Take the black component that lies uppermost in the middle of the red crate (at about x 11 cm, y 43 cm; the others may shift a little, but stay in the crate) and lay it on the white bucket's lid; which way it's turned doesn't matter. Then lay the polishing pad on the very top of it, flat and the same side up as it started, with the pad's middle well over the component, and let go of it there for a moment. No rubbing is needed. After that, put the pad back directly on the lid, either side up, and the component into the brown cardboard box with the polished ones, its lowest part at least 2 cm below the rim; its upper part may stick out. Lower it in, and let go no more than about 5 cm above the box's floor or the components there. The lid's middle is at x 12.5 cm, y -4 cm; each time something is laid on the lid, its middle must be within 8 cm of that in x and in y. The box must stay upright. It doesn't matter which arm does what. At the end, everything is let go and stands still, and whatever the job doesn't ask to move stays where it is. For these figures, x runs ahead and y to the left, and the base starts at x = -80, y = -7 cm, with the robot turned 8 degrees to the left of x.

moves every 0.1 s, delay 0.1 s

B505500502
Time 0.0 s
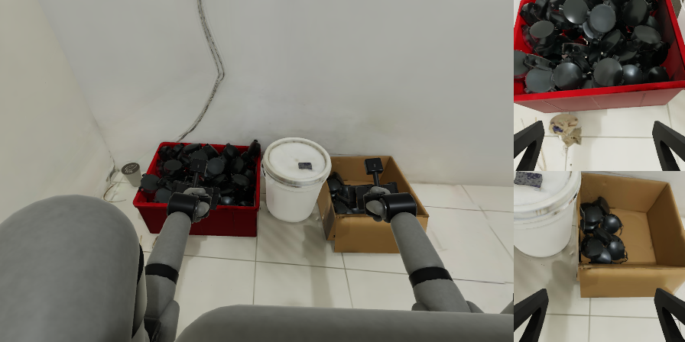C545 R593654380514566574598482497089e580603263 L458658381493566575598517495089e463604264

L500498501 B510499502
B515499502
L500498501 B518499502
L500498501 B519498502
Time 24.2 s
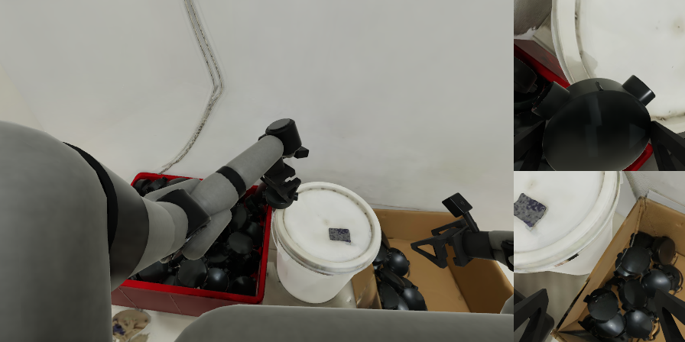C544 R602638334459575553587513548089e600586225 L520638370526596491552478417084e471573304

L537505499499505498490
L534507498500504499490
L528509499
L522512500
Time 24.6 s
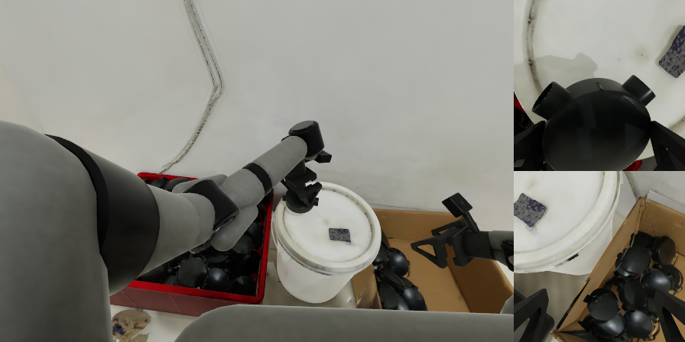C544 R602638334459575553587513548089e600586225 L532640368527596487546476415084e480571305

L518512499
L516510499
L511506501
L507507501
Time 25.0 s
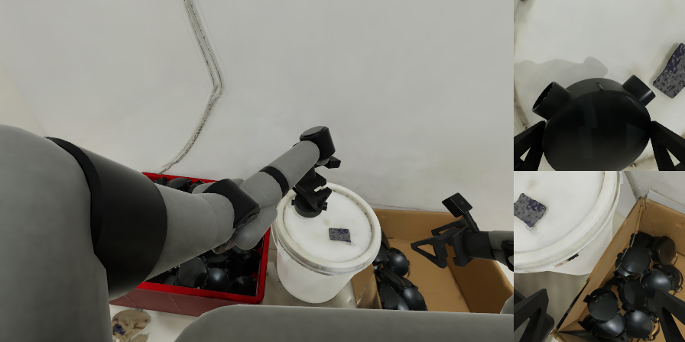C544 R602638334459575553587513548089e600586225 L538644367527596487546476415084e486570305

L503509501
L501511500
L502510501
L503509502
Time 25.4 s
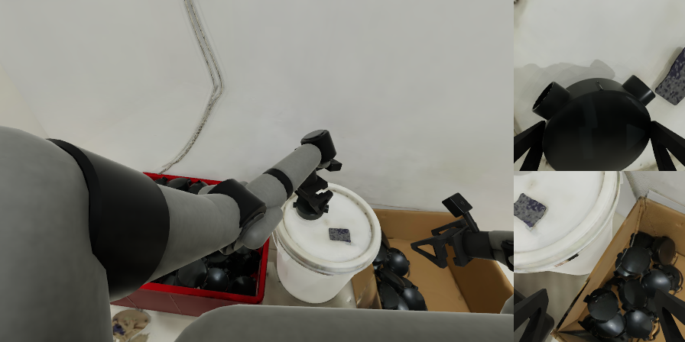C544 R602638334459575553587513548089e600586225 L539647367527596487546476415084e489570305

L503508501
L502506501
L501504501
L501502501
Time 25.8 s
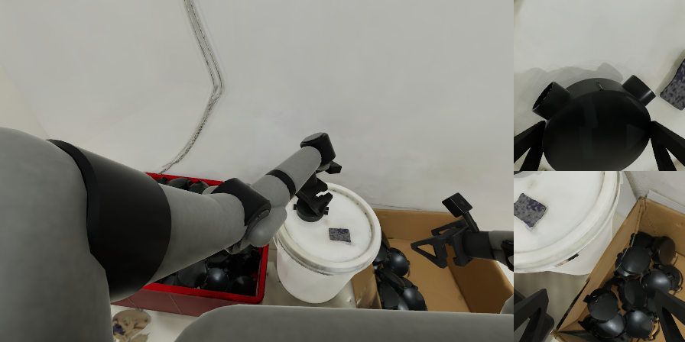C544 R602638334459575553587513548089e600586225 L540649367527596487546476415084e490570305

L502501502
L501501501
L501501502
L500502501
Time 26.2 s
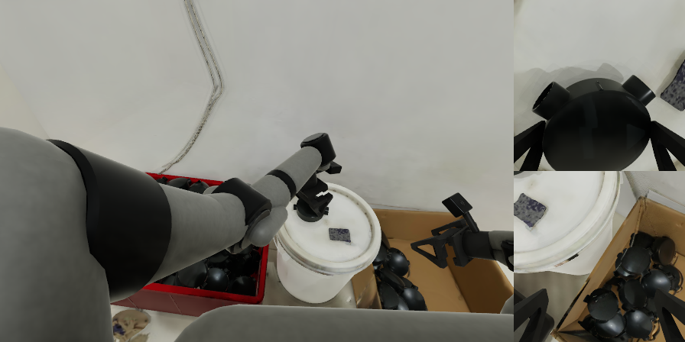C544 R602638334459575553587513548089e600586225 L540649367527596488546476415084e490570305

hold
hold
hold
hold
L500501500499500500514
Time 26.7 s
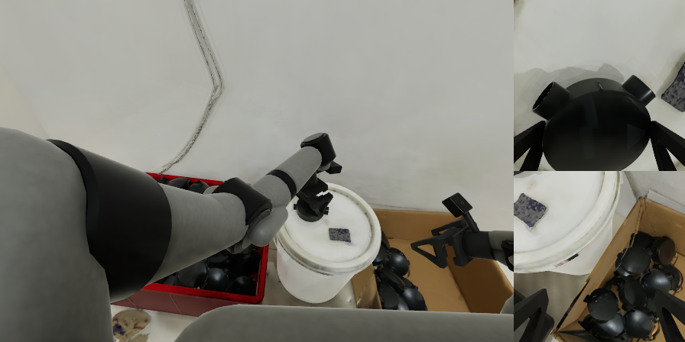C544 R602638334459575553587513548089e600586225 L540649368527596488546476415084e491569305

L500501500500500500507
L500500501500500500506
hold
L499502499
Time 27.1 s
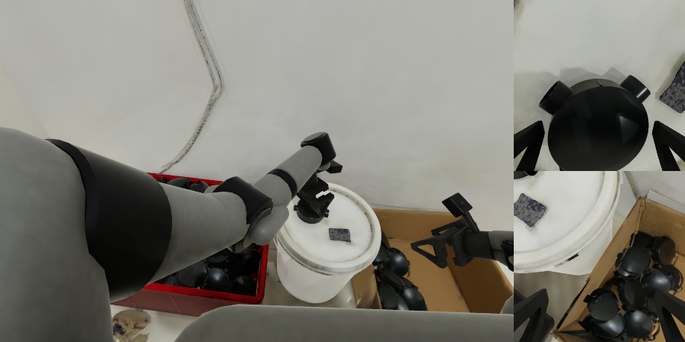C544 R602638334459575553587513548089e600586225 L540649368527595488546476415089e491569305

hold
hold
L498489500
L497477500
L490466503504497498500
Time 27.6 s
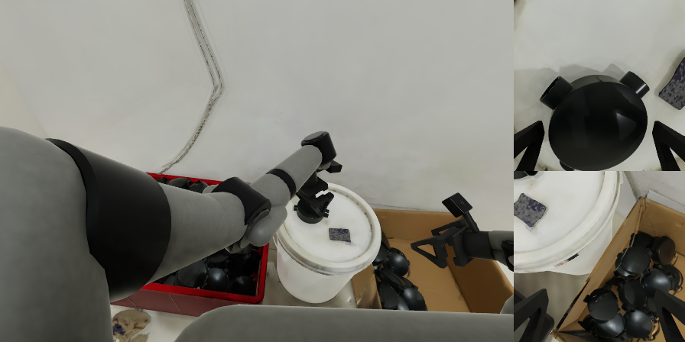C544 R602638334459575553587513548089e600586225 L540646368527596488546476415089e488570304

L481463505507494496500
L470475504509492494500
L465489502510490494500
R494501501500495499500 L464497500510489493500
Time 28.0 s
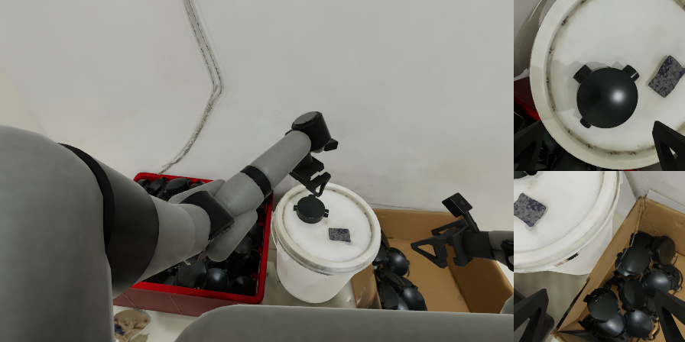C544 R602638334459575553587513548089e600586225 L534630372534594502551483416089e475576302

R488502503500491497500 L465494502512489493500
R482503504499486495500 L466492503512489493500
R479501506499482493500 L467493502512489493500
R478499507500481493500 L467492503512489493500
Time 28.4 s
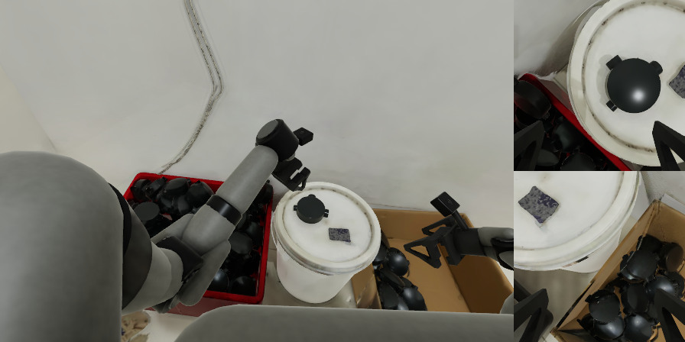C544 R597640335455577546580511559089e603583228 L521625374543587524562490422089e465589290

R479499507500482493500 L469491502512490493500
R478500506499482493500 L470490503513490493500
R478500506500481493500 L469491503513490493500
R480498508500481493500 L471491503512490493500
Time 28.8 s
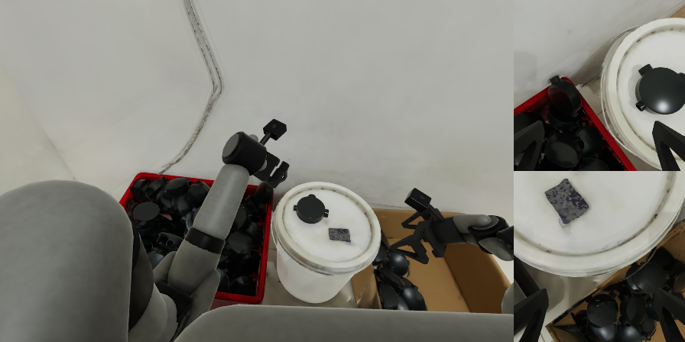C544 R587640338452581533563506577089e609577235 L508619377547575546573497431089e464599278

R480499507500482493500 L472488504512490492500
R482499508500482492500 L474486504513490491500
R482499509500482493500 L472487504513489492500
R479498510500482493500 L472488503513490492500
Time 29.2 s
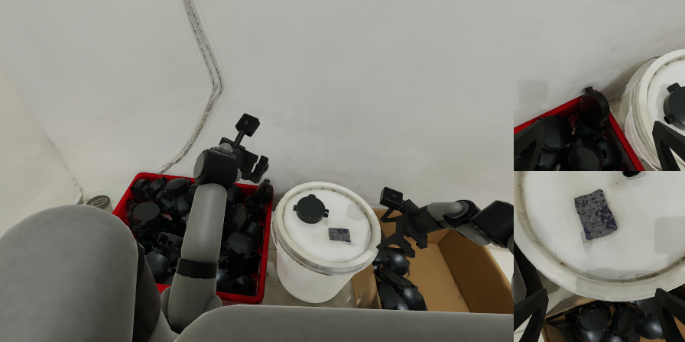C544 R577641340452586519540502592089e612572245 L495613381546560566582501443089e469604267

R478498513501483493500 L472486504513490491500
R463501514501484495485 L470485504513489491500
R476501511501492498485e490509516 L484492502508494495500e505504492
R469501511501492499493 L483492502508494495500e504503493
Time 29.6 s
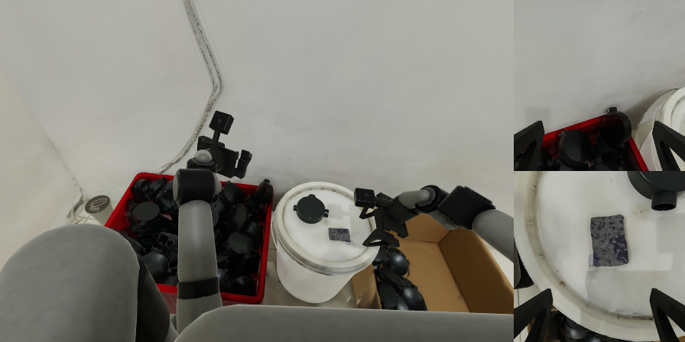C544 R566642343457590508518500598077e610572255 L484607383542543580589499454089e477607261

R483503507500495497492e491507512 L488494502506496497500e499503495
R478502506501497500492 L488496501505495497500
R490502503500500500495e495505504 L496498500503498498500e497502497
R486504504 L492498500503497498500
